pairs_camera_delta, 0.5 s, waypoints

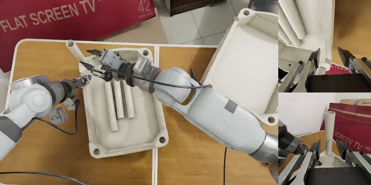R -168 -111 674, -85 -34 42, 44 -88 18, 41. L -208 -54 806, 20 -29 94, -94 22 27, 45. Camera 841, 0 -20 -98

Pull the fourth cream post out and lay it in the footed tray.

R: position x=-36 y=-16 z=+19 rotation rx=+0.0 ry=+0.1 rz=+0.0 grip=+1 | L: position x=+2 y=+1 z=+0 rotation rx=+0.0 ry=-0.1 rz=+0.0 grip=+1
